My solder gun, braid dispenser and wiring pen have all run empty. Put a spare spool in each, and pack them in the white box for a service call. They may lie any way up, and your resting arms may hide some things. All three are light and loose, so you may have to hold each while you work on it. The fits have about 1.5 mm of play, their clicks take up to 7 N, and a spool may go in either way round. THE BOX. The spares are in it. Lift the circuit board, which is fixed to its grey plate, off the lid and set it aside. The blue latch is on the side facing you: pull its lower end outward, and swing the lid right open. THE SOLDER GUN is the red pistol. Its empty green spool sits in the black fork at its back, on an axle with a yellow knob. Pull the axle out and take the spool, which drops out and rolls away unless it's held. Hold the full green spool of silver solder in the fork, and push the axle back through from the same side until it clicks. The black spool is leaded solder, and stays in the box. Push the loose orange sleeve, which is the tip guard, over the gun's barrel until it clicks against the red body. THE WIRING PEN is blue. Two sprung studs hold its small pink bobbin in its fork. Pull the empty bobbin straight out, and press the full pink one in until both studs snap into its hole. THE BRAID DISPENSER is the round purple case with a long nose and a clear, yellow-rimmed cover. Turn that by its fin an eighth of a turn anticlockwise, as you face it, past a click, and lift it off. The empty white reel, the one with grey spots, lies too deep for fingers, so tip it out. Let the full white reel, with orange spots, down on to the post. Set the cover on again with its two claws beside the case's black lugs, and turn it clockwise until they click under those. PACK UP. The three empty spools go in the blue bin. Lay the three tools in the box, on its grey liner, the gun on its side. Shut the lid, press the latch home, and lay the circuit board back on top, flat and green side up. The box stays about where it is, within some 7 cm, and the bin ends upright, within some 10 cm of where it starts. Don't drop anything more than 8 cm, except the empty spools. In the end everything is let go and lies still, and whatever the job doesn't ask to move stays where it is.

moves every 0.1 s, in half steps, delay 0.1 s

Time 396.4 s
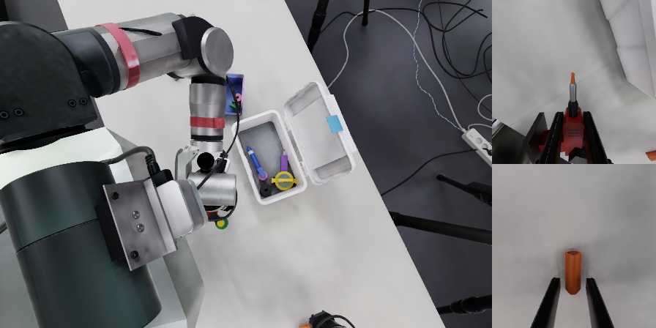C581 R550723164481598495473500596035e533606154 L480710257499600496597500478026e479622320

R494516500
R496512500
R496512500
R496508500500500500465
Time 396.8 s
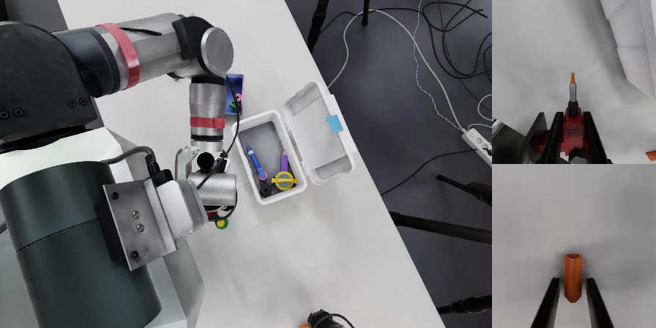C581 R549727164481598494473500596035e532608155 L480710257499600496597500477026e479622320

R496504498500500500465
R498502499500500500478
R496502498500500500478
R496502498500500500477
R496492498
R498482499
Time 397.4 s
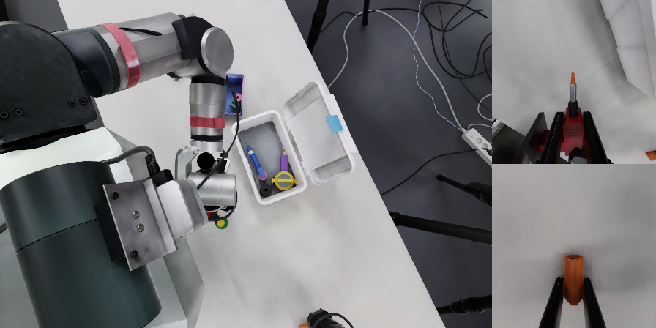C581 R548726164481598495473500596024e532608155 L480710257499600496597500477026e479622320

R503476499
R504474502
R500474500
R502474501
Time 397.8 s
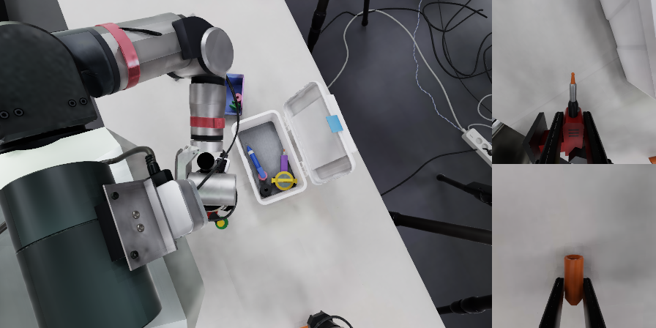C581 R548722164481598495473500596024e533604153 L480710257499600496597500477026e479622320

R503484499
R503494499
hold
hold
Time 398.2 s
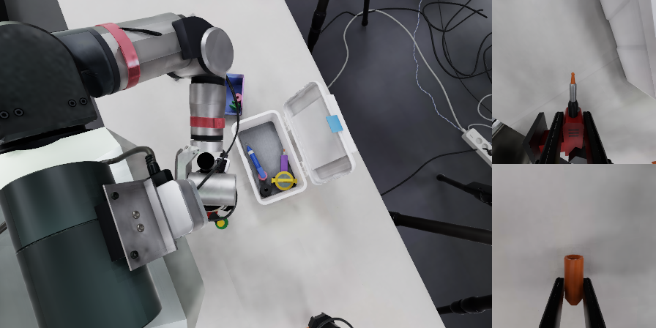C581 R549720163481598495473500596024e533602152 L480710257499600496597500477026e478622320

L499496487493494501490e497502503
L498482447477478503490e484510506
L502456403457456508490e468522515
L514426374439438511490e451528518
L538398370428426515490e438530524
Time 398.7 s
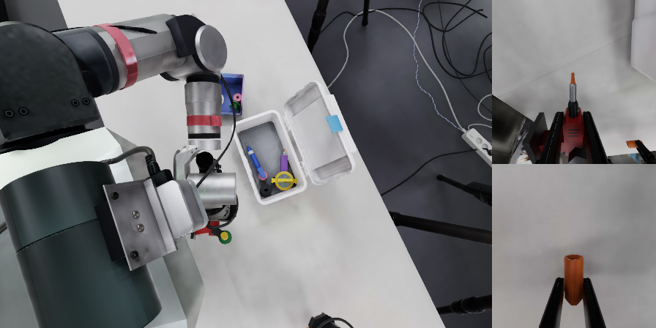C581 R549720163481598495473500596024e533602152 L481701239499594467600503507026e473625322

L561372387423420517490e429530524
L583354418422418519490e424528524
L593348455422424519490e423522524
L595354492430432516490e426516521
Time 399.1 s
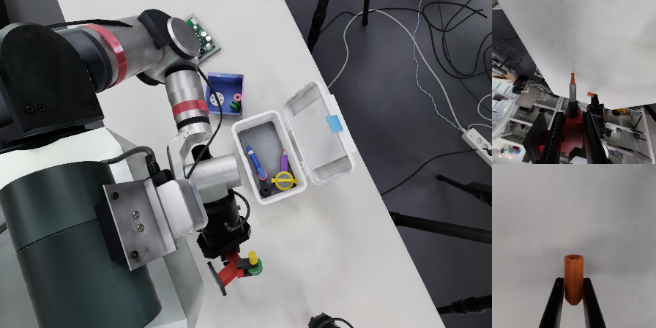C581 R549720163481598495473500596024e533602152 L496672220521563425579535551026e459631327

L582374517443444513490e435510516
L561404526456460507490e450506511
L534444521472478504490e468502508
L513478510488490502490e486500503
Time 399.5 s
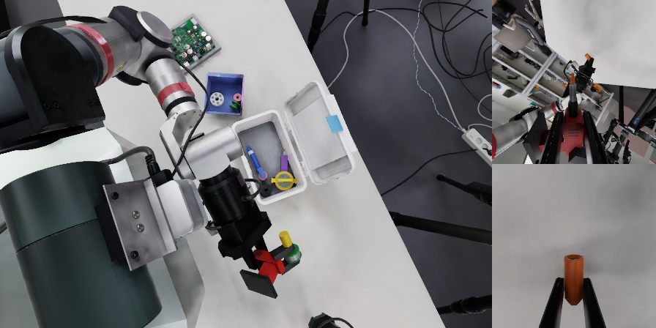C581 R549720163481598495473500596024e533602152 L509651224541539418559558557026e449633330

L503494503
hold
hold
hold
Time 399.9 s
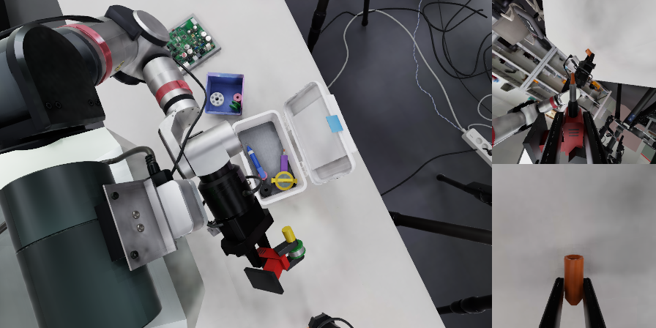C581 R549720163481598495473500596024e532602151 L510651224542538418558559557026e447633330

R476502505501508507490e495506496
R418504515506528526490e481518483
R353500529510550548490e463528465
R326480541512560559490e448530454
R339458551516560561490e444524452
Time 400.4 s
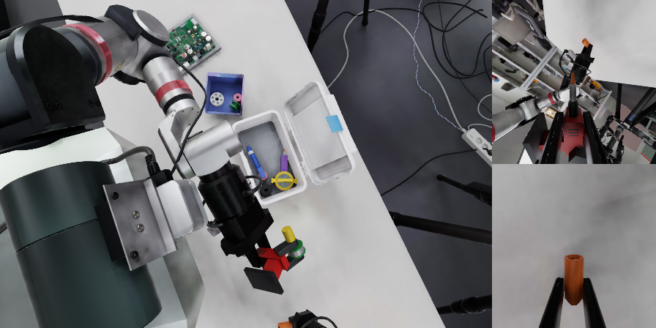C581 R523718170453588511506491599024e527606146 L510651224542538418558559557026e447633330

R378450546515552552490e451516457
R431462529508534532490e466508473
R476484511503514512490e486502487
R495496502
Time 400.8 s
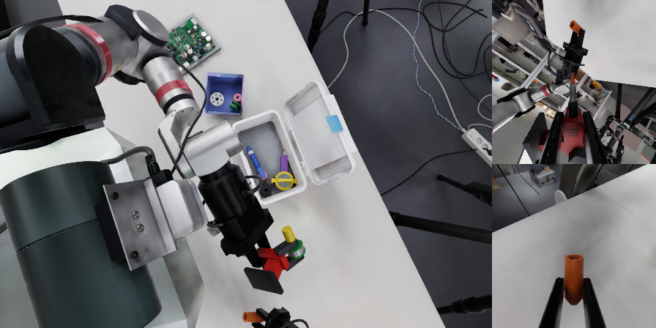C581 R507710176438573530533489594024e520608140 L510651224542538418558559557026e447633330

hold
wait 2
R486500512502504505490e496506500
R455496546505518519490e482524501
R413486592510536539490e461548501
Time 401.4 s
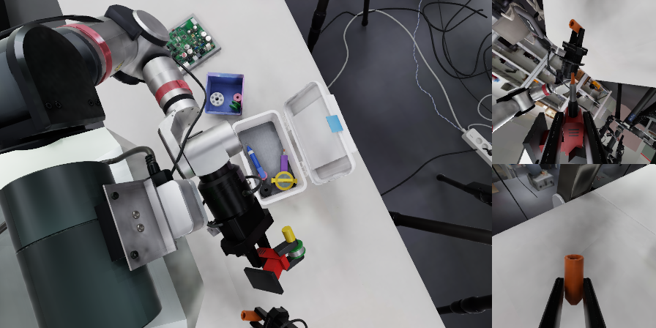C581 R504710179437570534537489592024e518610140 L510651224542538418558559557026e447633330

R388468626513552556490e437564499
R384444646516564570490e416572499
R399420651518570581490e393570500
R432402641521574589490e375564503
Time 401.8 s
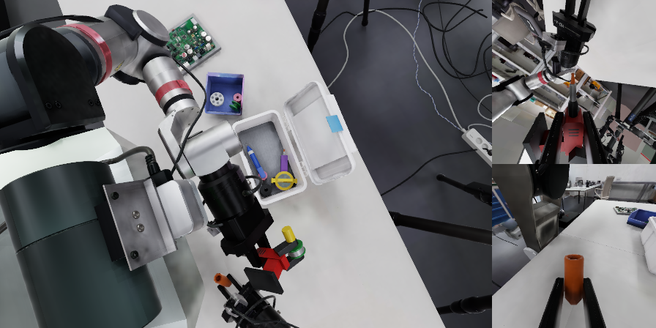C581 R483701206434535566572506569024e504622140 L510651224542538418558559557026e447633330

R473396615523576590490e364548508
R508404577522574586490e363530510
R533418540522568577490e371514513
R544438510519556562490e390502514
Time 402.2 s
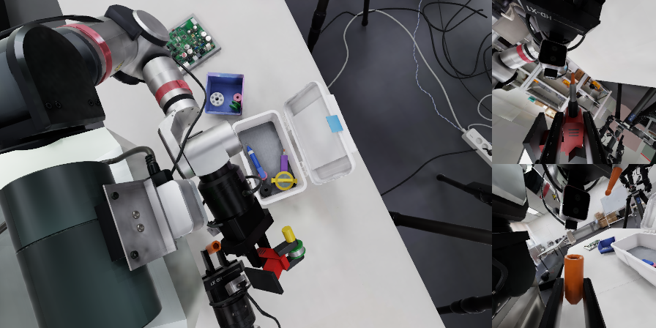C581 R480678228479485596579556526024e476632142 L510651224542538418558559557026e447633330

R540458493516544544490e416496514
R526476489511528526490e450496509
R509492495504510510490e481498505
hold
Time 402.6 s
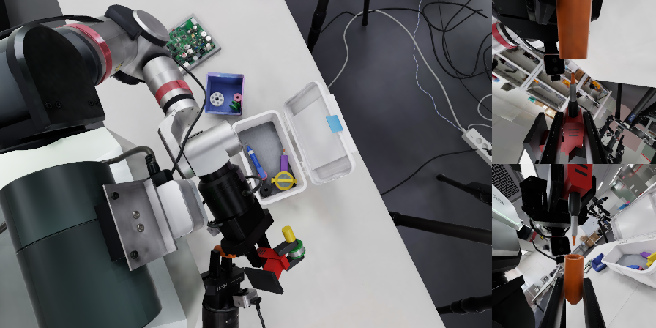C581 R486672227504475597570570516024e462631144 L510651224542538418558559557026e447633330

hold
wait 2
R504494500499498502490
R510488498499496502490
R512486497
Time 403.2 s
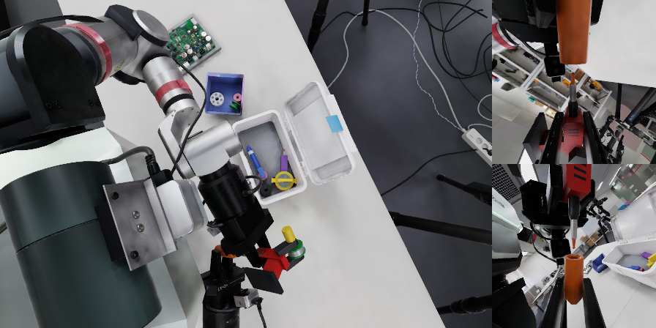C581 R487671227502475597569571517024e462631143 L510651224542538418558559557026e447633330

R515486500
R515486500
R515486500
R515486500e516488483
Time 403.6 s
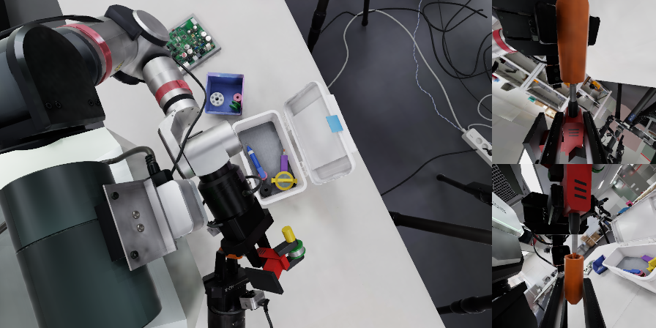C581 R490668227502475597569571517024e464630141 L510651224542538418558559557026e447633330

R515486500e518488484
R515484500
R515484500
R515486500
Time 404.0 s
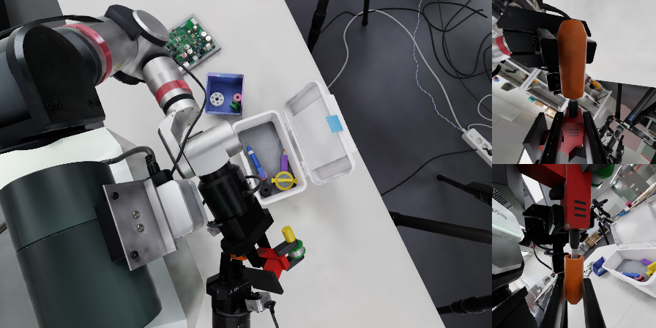C581 R493665227502475597569571517024e466628139 L510651224542538418558559557026e447633330

R515486500
R515486500
R515486500
R515486500
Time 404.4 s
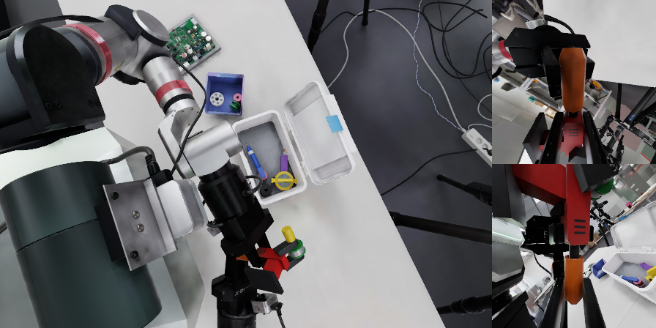C581 R496662227502475597569571517024e468627137 L510651224543538418558559557026e447633330

R514486502
R513488501
R513486501
R506492500
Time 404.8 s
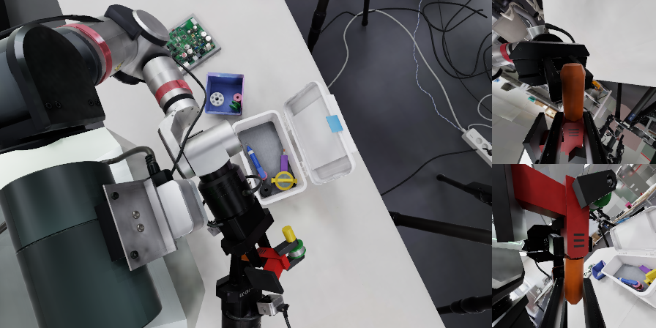C581 R498660227502475597569571517024e469626136 L510651224543538418558558557026e447632330

R504496500
R504498500
R504498500
R504496502
R504496502
R502496501
R503498499
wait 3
R502498501500500500519
R502498501500500500519
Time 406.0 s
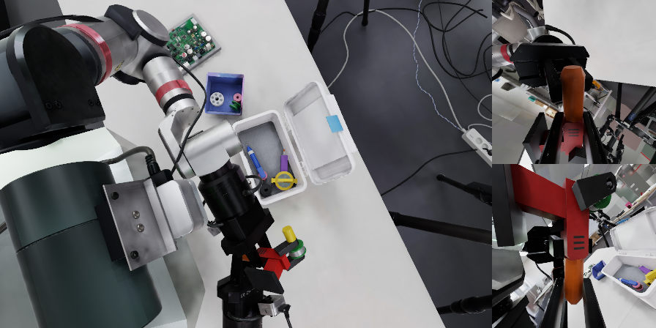C581 R499659227502475597569571517026e469626136 L510650224543538418558559557026e447633330

R500500500500500500516
R494506500 L504496502
R494506500 L504496502
R496504500 L504496502
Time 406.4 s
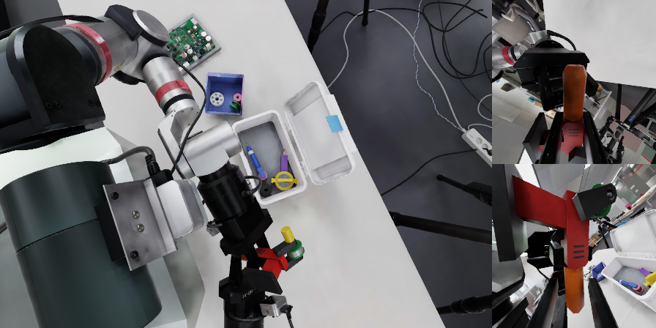C581 R499659227502475597569571517042e469626136 L509651224542538418558559557026e447633330

L502498501
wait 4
R499508476e505492493
R497520429e511482483
R498520417e515480480
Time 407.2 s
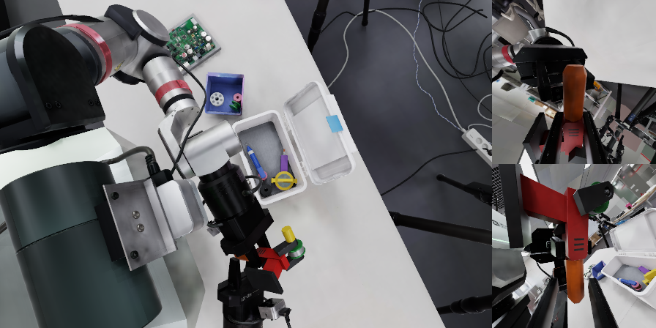C581 R499660223502474597569571517042e470625135 L510651224542538418558559557026e447632330

R501512457e507488490
R501502492
hold
hold
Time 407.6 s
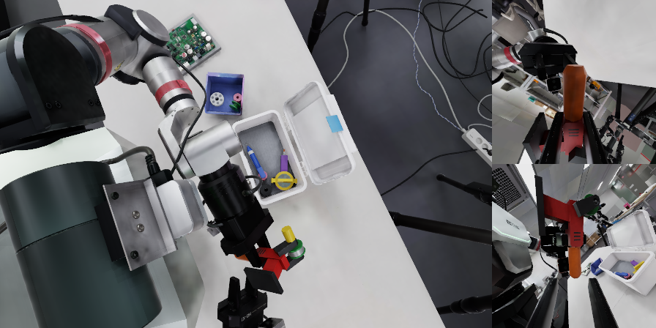C581 R498662215502475597568571517042e471623133 L510651224542538418558559557026e448632330

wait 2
L500502500501500503490e506498500
L500510504502498512490e512494503
L501518509502494525490e519490506
L501528513502490536490e527486509
L503530519505488539490e532480511
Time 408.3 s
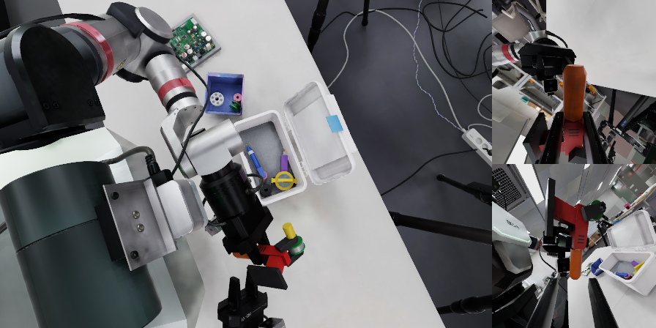C581 R498662215502475597569571517042e471623133 L510654226539545420544567560026e451630331

L502534525506484542490e534478512
L504532528505480544490e534476512
L504530532508478543490e532476511
L506524533510478539490e531476509
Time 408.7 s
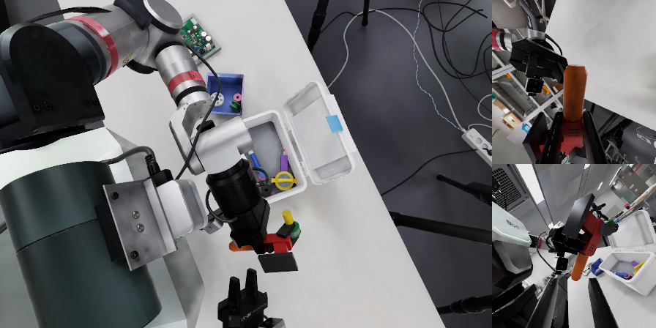C581 R498662215502475597569571517042e471623133 L510660231534558426516574566026e456627333

L505520528508480532490e527478507
L505516524506484522490e519482506
L502510516505490513490e511488505
L501506507504496506490e506496500
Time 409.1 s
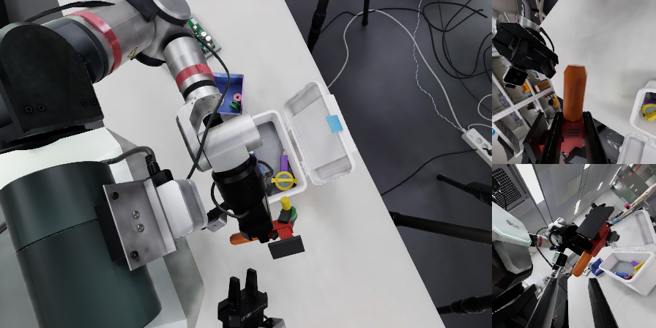C581 R498662215502475597569571517042e471623133 L511663236531569434491571570026e461623335

hold
hold
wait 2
L499504502501498503490e502498501
L501514509501494509490e504498502
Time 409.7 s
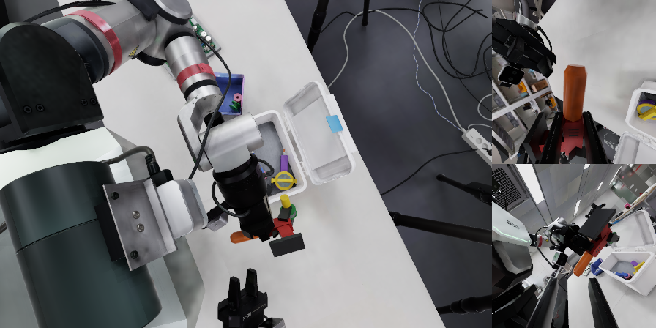C581 R498662215502475597569571517042e471623133 L511664237530570435489571570026e462622335

L504526517504488517490e506496500
L508538527508480523490e509494499
L509546536510474528490e513492501
L507552544510468533490e514490502
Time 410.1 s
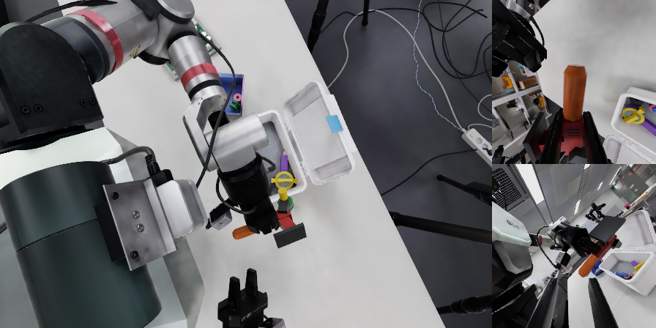C581 R498662215502475597569571517042e471623133 L512671242527577442468564570026e464621335

L510556554511462535490e514488502
L510560563515456537490e517486501
L509560571517452537490e520484500
L507556575519448538490e520484500
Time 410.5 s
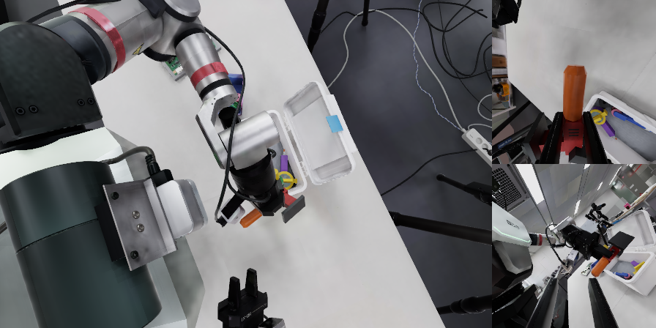C581 R498662215502475597569571517042e471623133 L514683254520588457431544558026e467619335

L507552581520444535490e520484500
L507546581520444530490e520484500
L504540582521444528490e518484499
L505534585521442526490e518484499
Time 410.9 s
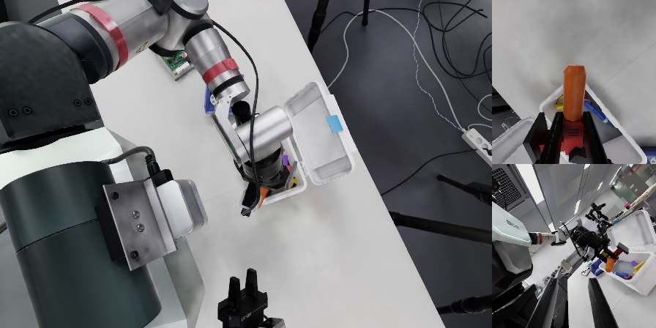C581 R498662215502475597569571517042e471623133 L515692269513596475407520531026e470616335

L504528582521444522490e518484499
L503520575521450518490e515484500
L501514570520454515490e513486499
L501510559517460511490e512488498
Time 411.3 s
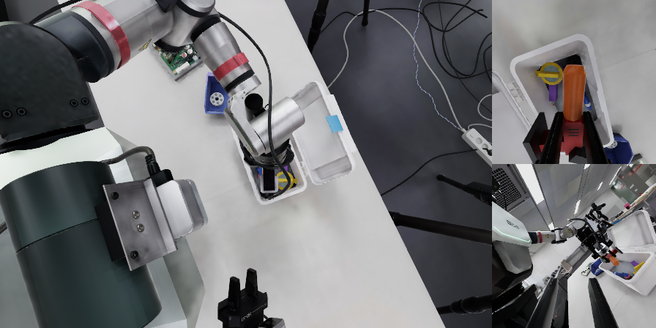C581 R498662215502475597569571517042e471623133 L516698286503600494401502489026e474612335

L501508548514468508490e509490499
L501504538511476505490e506492500
L499502523507486503490e504496500
L499500513504494502490e502498501
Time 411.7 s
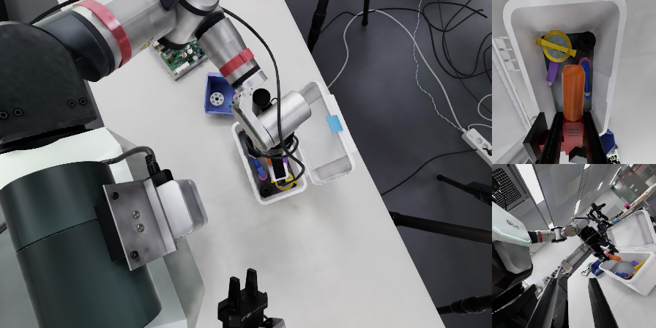C581 R498662215502475597569571517042e471623133 L516699293499600502404500473026e475611335

L500500506
hold
hold
hold
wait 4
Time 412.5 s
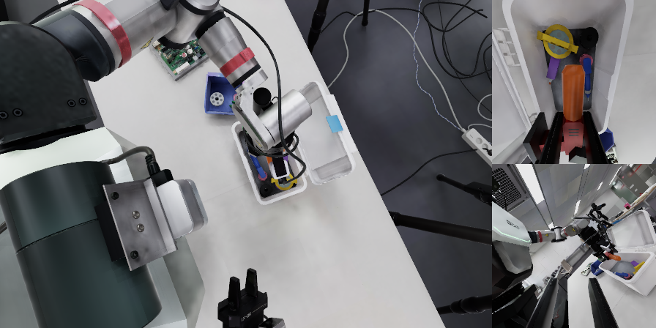C581 R498662215502475597569571517042e471623133 L516699294499600503404500471026e475611335

L501510503
L502520505
L499526502
L496528498
L497526497
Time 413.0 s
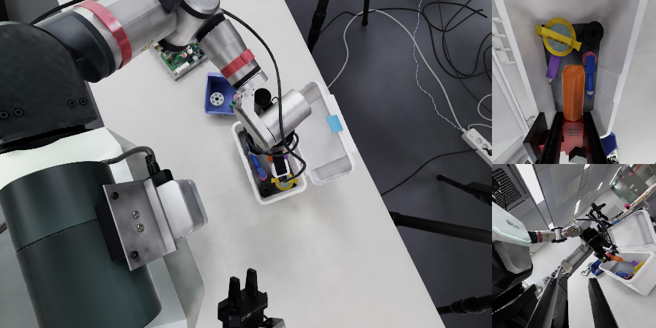C581 R498662215502475597569571517042e471623133 L517703296499600503404500470026e475612334

L499526497
L499526497e503504493
L497526497e503504493
L499524497
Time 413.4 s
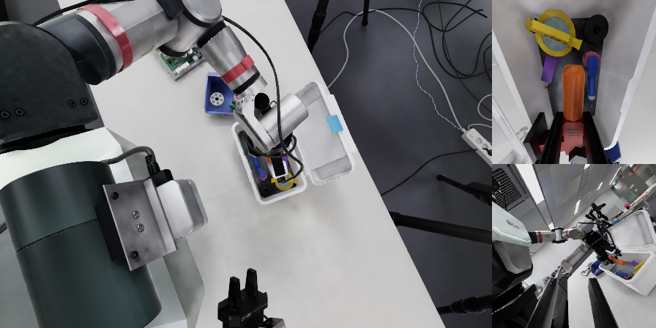C581 R498662215502475597569571517042e471623133 L516708296498600503404499470026e475614332

L502524496
L497526497
L497526497
L496526498
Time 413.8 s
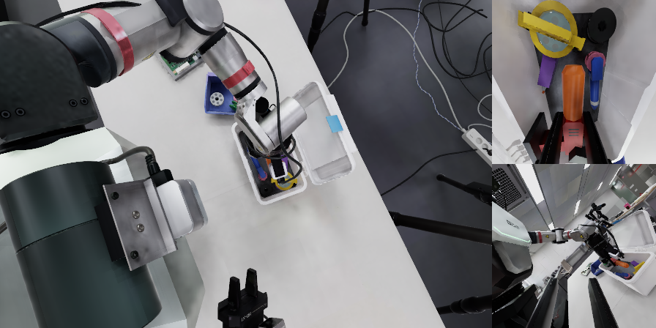C581 R498662215502475597569571517042e471623133 L517712296499600503404500470026e476616330

L499526497
L497526497
L497526497
L497522497
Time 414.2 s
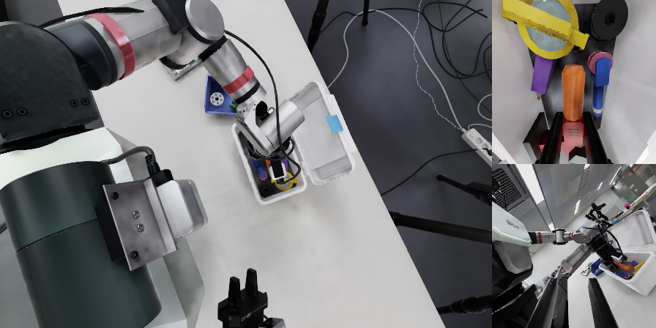C581 R498662215502475597569571517042e471623133 L517718296499600503404500470026e476619328

L497518497
L499510497498502499514
L499504497498502499508
L499502497498500499506
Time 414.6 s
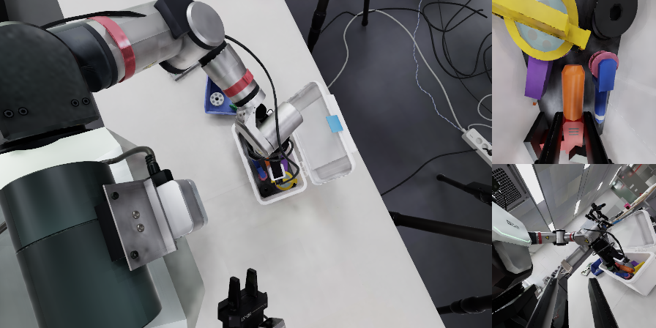C581 R498662215502475597569571517042e471623133 L517720295499600503404500471035e476620326

L496502498
L496502498
hold
L500492500
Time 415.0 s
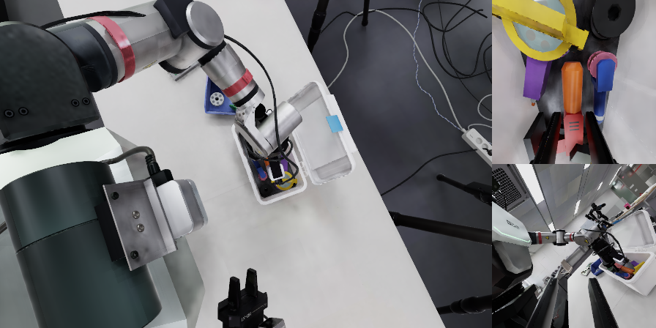C581 R498662215502475597569571517042e471623133 L516720295499600502404500471034e475620327

L500482500
L502478501
L504476500
L503476499
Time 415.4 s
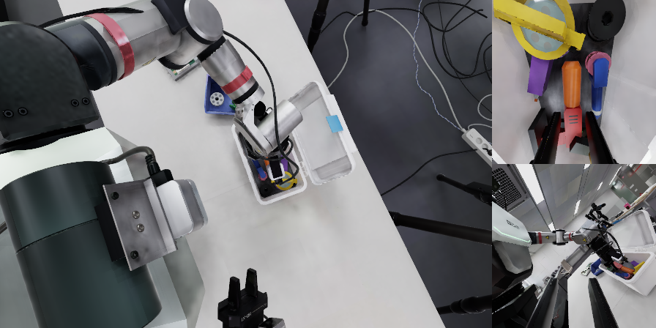C581 R498662215502475597569571517042e471623133 L516716295499600502404500471034e475618329

L502476501
L502476501
L502476501
L503476499
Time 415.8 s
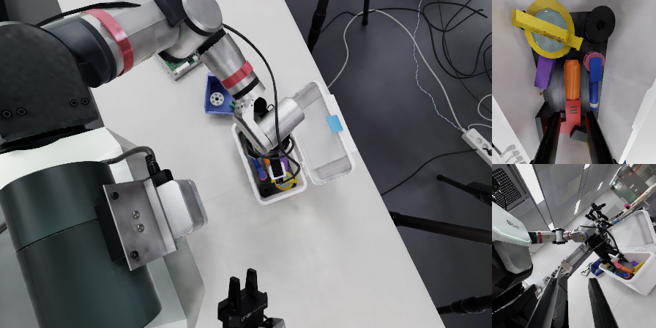C581 R498662215502475597569571517042e471623133 L516713295499600502404500471034e475616330

L503476499
L503486499
L500494500
hold
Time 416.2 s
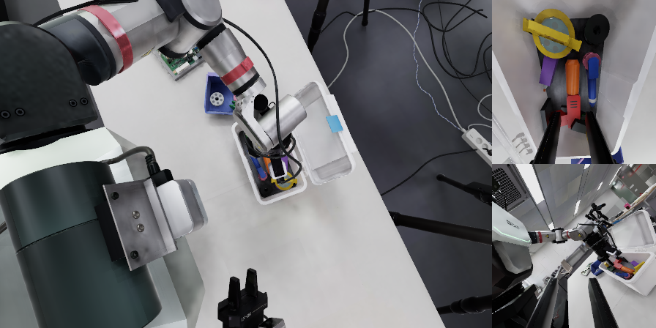C581 R498662215502475597569571517042e471623133 L516709295499600502404500471034e475614332

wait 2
L502500496e503500499
L501498481491500501500e503500499
L503494458483502499500e502498501
L504490439475502498500e502498501
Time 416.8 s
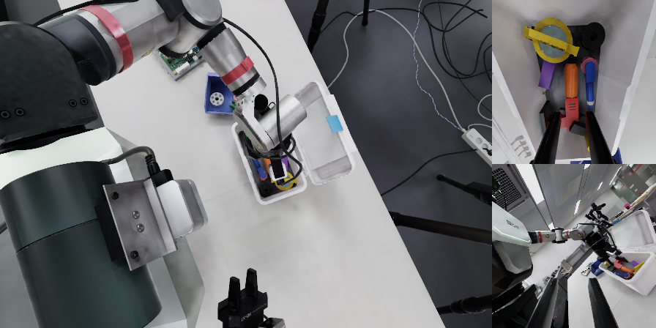C581 R498662215502475597569571517042e471623133 L516709291499600496404498471034e475614332

L507484422467502497500e501496503
L510474411461502494500e498496504
L512462399456500490500e498496504
L516450390450498490500e500496504
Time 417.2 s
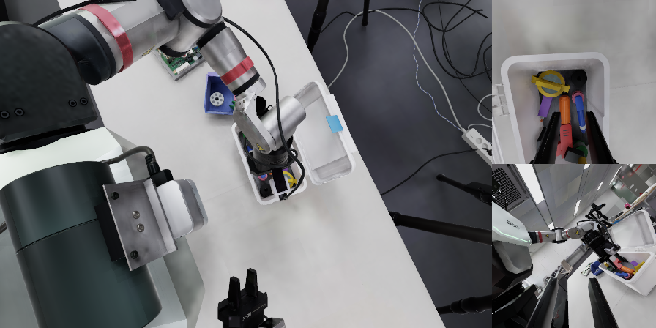C581 R498662215502475597569571517042e471623133 L518703272503595468404494473034e475614332

L523438390448496489500e500494504
L531424396449490487500e500494504
L538408401448486484500e500494504
L545398410446482484500e500494506
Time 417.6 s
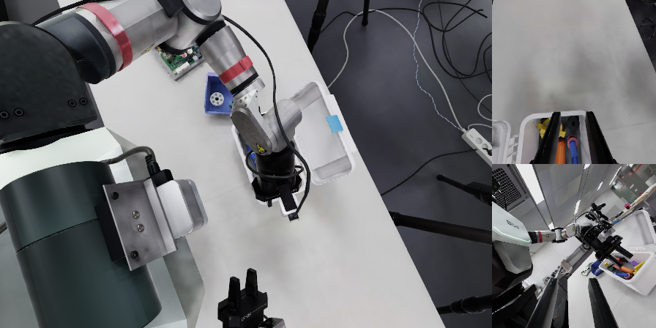C581 R498662215502475597569571517042e471623133 L524688249515574435405492469034e475613333

L553392427449478483500e500494504
L560392445452472484500e500494504
L568392463454468485500e500494504
L570398484460464487500e500494504
